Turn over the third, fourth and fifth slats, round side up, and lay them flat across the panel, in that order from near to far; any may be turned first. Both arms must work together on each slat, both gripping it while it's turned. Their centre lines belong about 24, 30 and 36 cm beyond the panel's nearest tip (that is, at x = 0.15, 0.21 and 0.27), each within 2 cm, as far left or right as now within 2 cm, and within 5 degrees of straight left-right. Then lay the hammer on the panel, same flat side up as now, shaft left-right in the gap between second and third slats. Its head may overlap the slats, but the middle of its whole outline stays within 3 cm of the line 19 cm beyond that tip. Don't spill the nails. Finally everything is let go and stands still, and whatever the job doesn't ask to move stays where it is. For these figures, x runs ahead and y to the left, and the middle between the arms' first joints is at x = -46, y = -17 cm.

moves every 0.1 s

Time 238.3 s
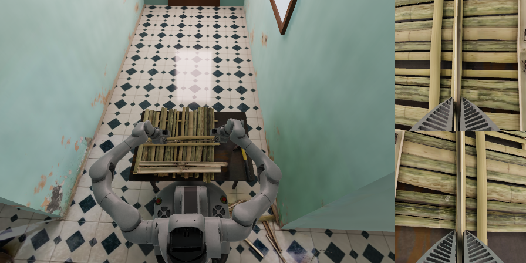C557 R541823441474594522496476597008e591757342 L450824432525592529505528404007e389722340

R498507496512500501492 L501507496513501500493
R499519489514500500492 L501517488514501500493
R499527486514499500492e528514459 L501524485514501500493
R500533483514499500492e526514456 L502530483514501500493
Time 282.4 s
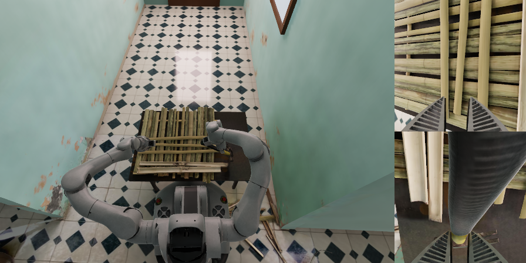C557 R553818418524597504495497600024e574706354 L421820426510586551504551414032e377702321

R466498498
R472500497
R472502497
R467503497
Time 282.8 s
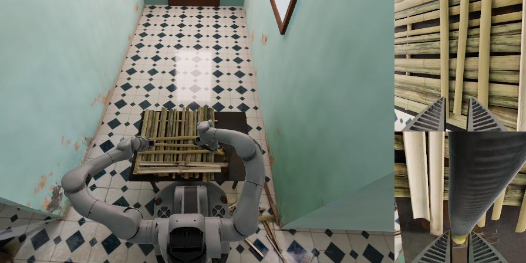C557 R540818417524597504495497600024e566707356 L421820426510586551504551414032e377702321

R465504496
R466507496
R464508496
R469508495
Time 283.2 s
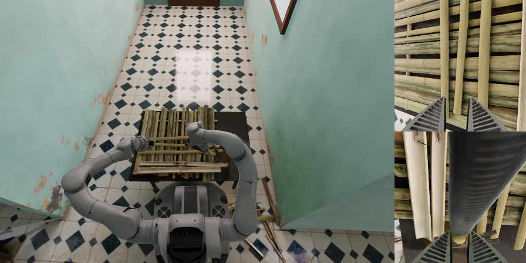C557 R527819416524597504495497600024e555710359 L421820426510586551504551414032e377702321

R471510495
R470512496
R476512496
R484511496
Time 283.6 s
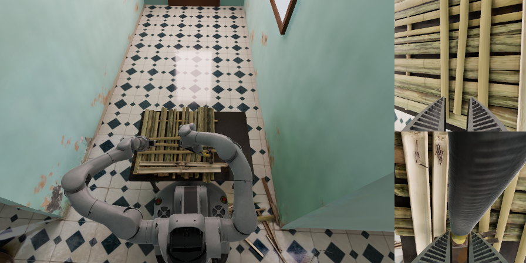C557 R517823415524597504495497600024e546715359 L421820426510586551504551414032e377702321

R489510498
R490510498
R491510498
R491509499e488503499
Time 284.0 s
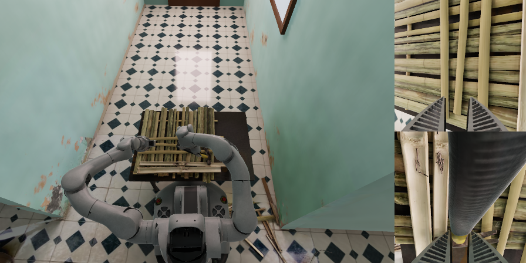C557 R514826415524597503496498600024e543718360 L421820426510586551504551414032e377702321

R491510500e487504499
R490509502
R490512500
R492515498
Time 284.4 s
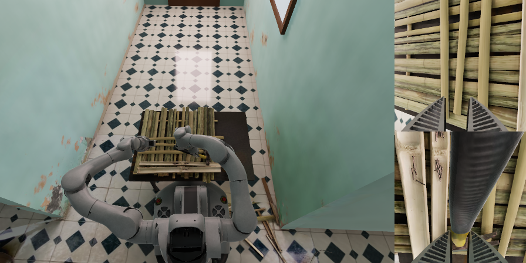C557 R511830415524597504496497600024e539720359 L421820426510586551504551414032e377702321

R493515498
R494515498
R495516499
R497515499
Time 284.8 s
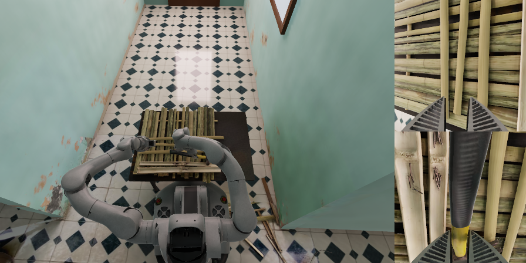C557 R508834416524597504496497600024e536724359 L421820426510586551504551414032e377702321

R498511498
R498510498
R499509499
R499509499
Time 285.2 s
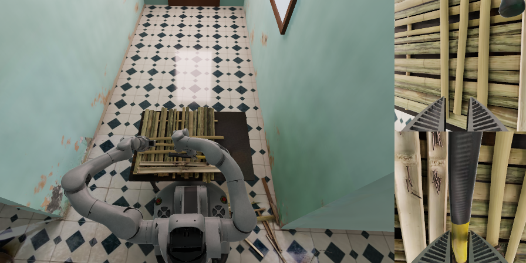C557 R507837415524597503496498600024e535727359 L421820426510586551504551414032e377702321

R499508499
R499508499
R500508499
R500507499
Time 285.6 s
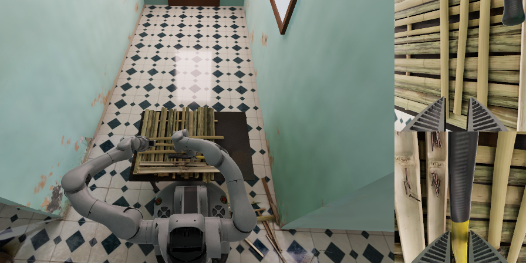C557 R507839415524597503496498600024e534729358 L421820426510586551504551414032e377702321

R500505499
R500503499
R501503499
R501503499
R500503499
R501502499
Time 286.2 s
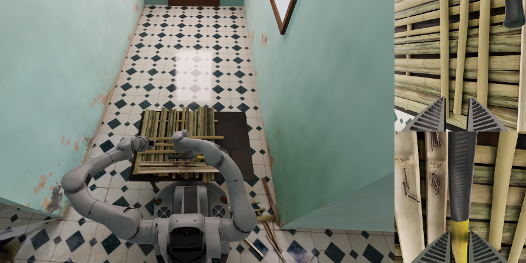C557 R507840415524597503495498600024e534729358 L421820426510586551504551414032e377702321

hold
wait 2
R500502500
R500503501500501500490
R499503501
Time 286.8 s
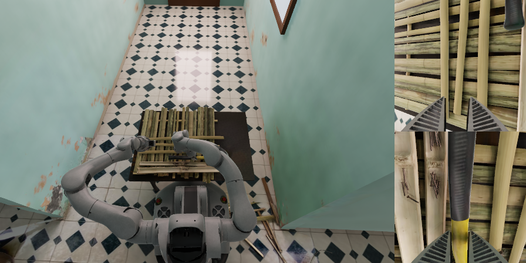C557 R507841416524597503496498600024e534730358 L421820426510586551504551414032e377702321

R499503501500502500490
R500503502
R500503502500502500490
R501502501
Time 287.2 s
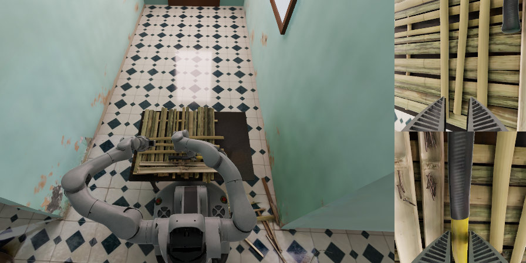C557 R507842416524597503498498600024e532732358 L421820426510586551504551414032e377702321

R500502500
R500503500
R500503500
R500503500
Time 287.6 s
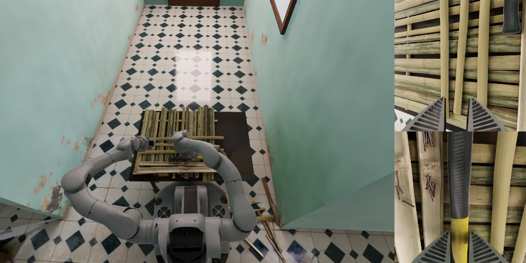C557 R507843416524597502499498600024e532733358 L421820426510586551504551414032e377702321

R500503500
R500503500
R500500500
hold
hold
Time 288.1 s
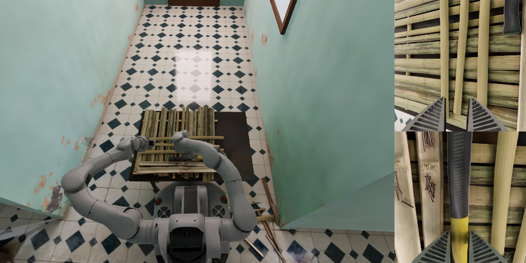C557 R507843416524597502499498600024e532733358 L421820426510586551504551414032e377702321

R500498499
R500497499
R499498499
R499497500500501500517
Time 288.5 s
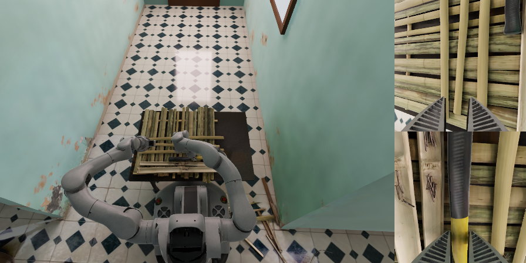C557 R507843416524597503498498600025e532733358 L421820426510586551504551414032e377702321

R499497500500501500517
R499498500500500500514
hold
hold
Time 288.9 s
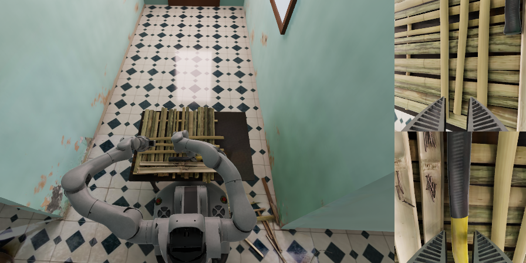C557 R507843416524597503499498600039e532733358 L421820426510586551504551414032e377702321

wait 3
R500495500
R500490500
R502479500500501502500
R503471501500501505500
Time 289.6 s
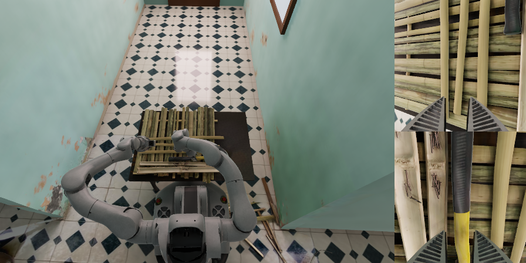C557 R507838415522597502499499600039e536728358 L421820426510586551504551414032e377702321

R512471511502500508500
R519475517503500510500
R526484520502501512500
R529491521501501512500
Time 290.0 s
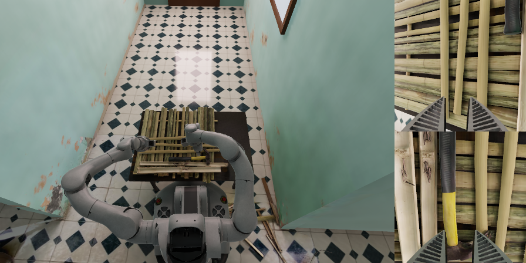C557 R514831421509600503499497600039e553720360 L421820426510586551504551414032e377702321

R529494520501501511500
R530496521502500510500
R531498522502500510500e543509490
R531499521502501510500e539512489
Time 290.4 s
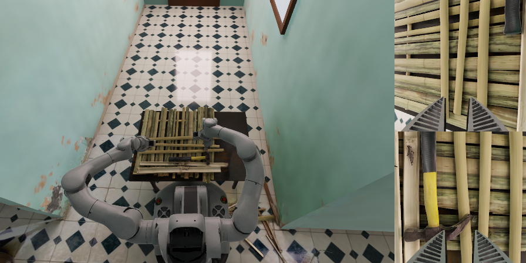C557 R525829430494600506500494600039e570720357 L421820426510586551504551414032e377702321

R531506517500501510500
R532508518500500509500
R532508518501500508500
R520506510501501504500
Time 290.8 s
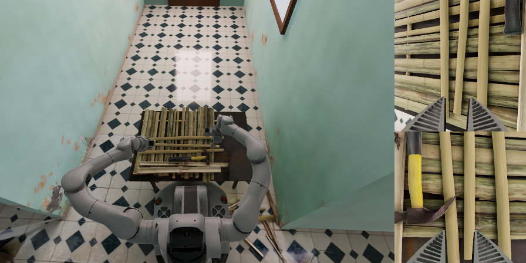C557 R536831437483598506501494600039e580725354 L421820426510586551504551414032e377702321

R517509508500501503500
R517510510500500503500
R518510510500500503500
R513509508500500503500
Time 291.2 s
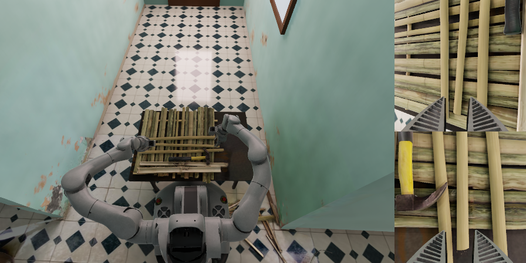C557 R542834440479598506501494600039e582729353 L421820426510586551504551414032e377702321

R509506505
R506507503
R505507503
R504507503
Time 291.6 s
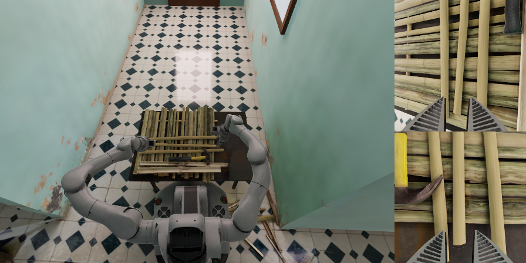C557 R545837442478597506502494600039e581732353 L421820426510586551504551414032e377702321

R502506502
R502506502
R502505502
R502505502
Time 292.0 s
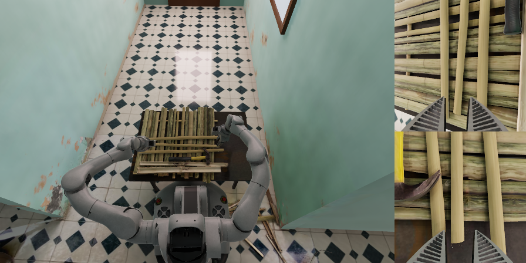C557 R546839443478597506502494600039e581733354 L421820426510586551504551414032e377702321

R501505502
R500503501
R499502500
hold
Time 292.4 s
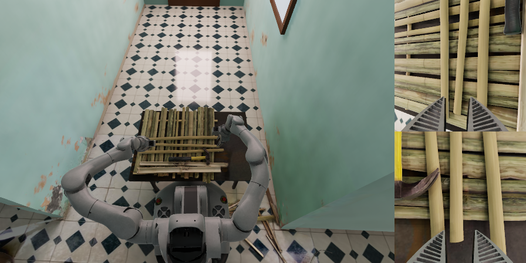C557 R547839444478597506502494600039e580734354 L421820426510586551504551414032e377702321

hold
R491502501501499498500
R483503502501498496500
R477504502502498495500
R477505503502499494500
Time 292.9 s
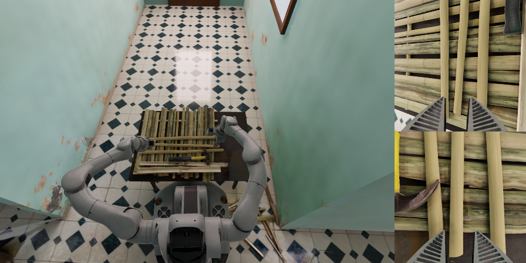C557 R540841444483598508500492600039e576734355 L421820426510586551504551414032e377702321

R486503502501499496500
R490505502501499497500
R492508502501500497500
R493508500
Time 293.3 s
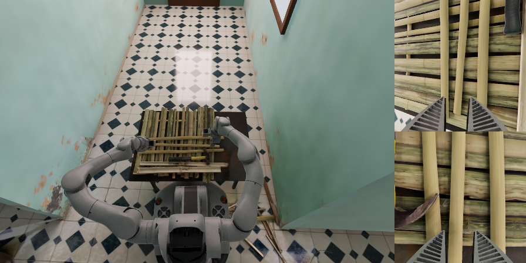C557 R535842444486599508498491600039e571734357 L421820426510586551504551414032e377702321

R498508501
R501509501
R501506500
R500505500
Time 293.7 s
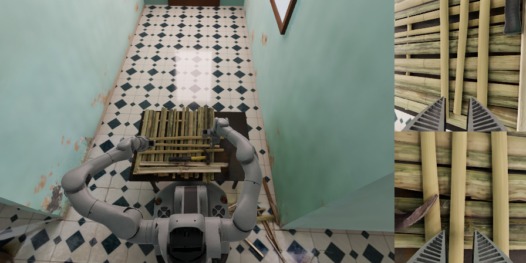C557 R535845444487599508498491600039e570736357 L421820426510586551504551414032e377702321

R500505501
R500505501
R500505501
R500505501
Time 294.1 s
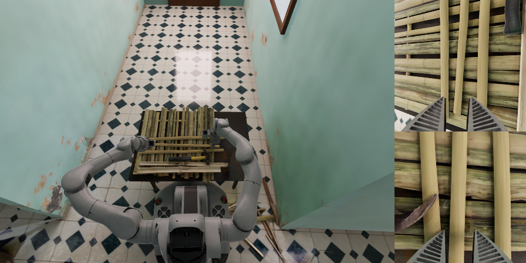C557 R535847444487599508499491600039e570737357 L421820426510586551504551414032e377702321

R500505501
R500504501
R500504500
R500503501
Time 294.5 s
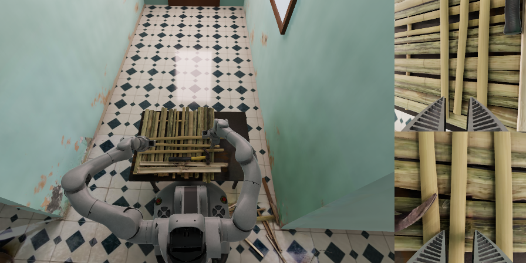C557 R535848445487599509499491600039e569738357 L421820426510586551504551414032e377702321

hold
hold
hold
hold
R500500503
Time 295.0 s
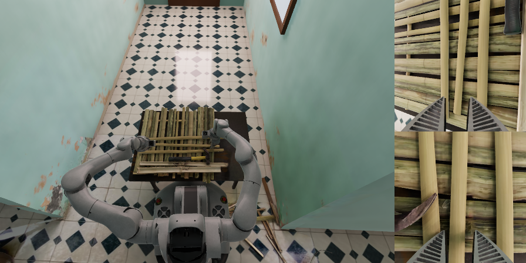C557 R535848445487599509498491600039e569738357 L421820426510586551504551414032e377702321

R500500505
R499500505
R499500505
R499500503
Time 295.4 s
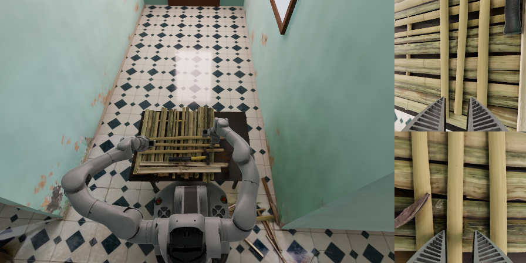C557 R535848447487599509498491600039e566740358 L421820426510586551504551414032e377702321

R499501503
R500501504
R499501502
R499501502
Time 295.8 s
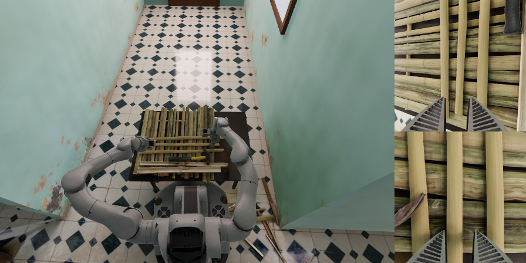C557 R535848449487599509498491600039e564742358 L421820426510586551504551414032e377702321

R499500503
hold
hold
hold
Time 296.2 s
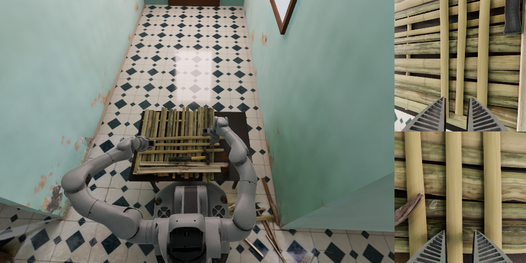C557 R534848449487599509498491600039e563743358 L421820426510586551504551414032e377702321

hold
R500497498
R500494497
R502482498
R503472499
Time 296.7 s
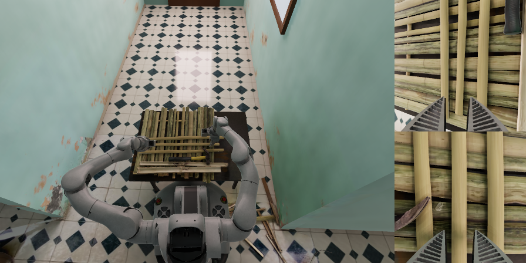C557 R534844447487599508497492600039e566738358 L421820426510586551504551414032e377702321

R506462494
R508456487
R511452484
R513452481
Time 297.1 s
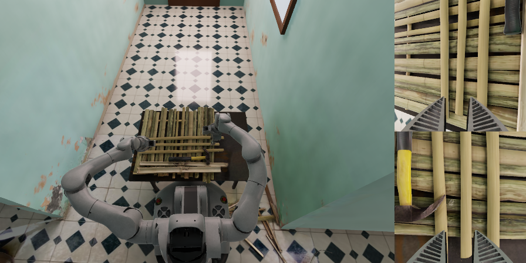C557 R536829441487599508497492600039e575726356 L421820426510586551504551414032e377702321

R510470489
R506487499
R503498501
R502500500
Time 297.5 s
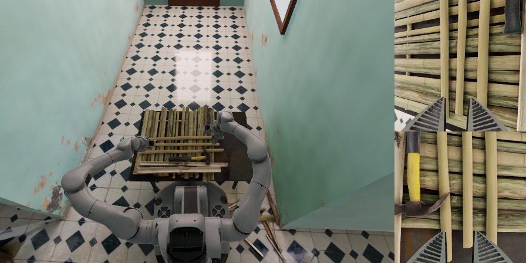C557 R537823439487599509498491600039e579720354 L421820426510586551504551414032e377702321

R502500500
R502500500
hold
hold
hold
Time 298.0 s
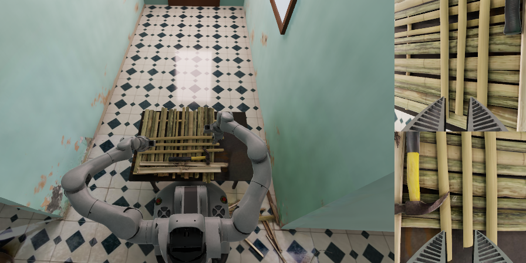C557 R538823439487599509498491600039e579720354 L421820426510586551504551414032e377702321

hold
hold
hold
hold
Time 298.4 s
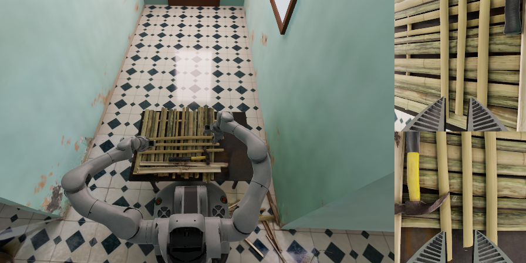C557 R538823439487599509498491600039e580720354 L421820426510586551504551414032e377702321

hold
hold
hold
hold
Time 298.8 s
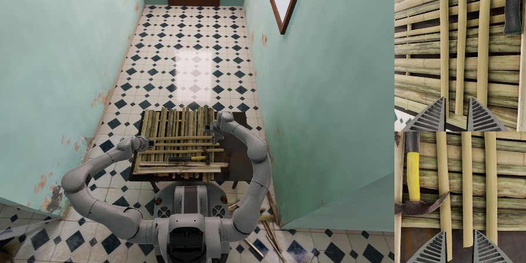C557 R538823439487599509498491600039e580720354 L421820426510586551504551414032e377702321

done
